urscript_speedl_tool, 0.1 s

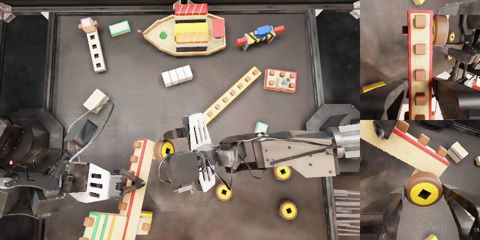R -32 505 -6, -77 64 -1, -20 -23 95, 51. L -100 482 -69, 66 75 -2, 75 -66 2, 31. Camera 697, 0 99 13, 100 0 0

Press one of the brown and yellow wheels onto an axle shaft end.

speedl(in_tool([0.001, -0.001, 0.013, 0.00, 0.00, 0.00]), a=5) # right
rq_move(210) # right
speedl(in_tool([0.000, 0.000, 0.000, 0.00, 0.00, 0.00]), a=5) # left
rq_move(255) # left
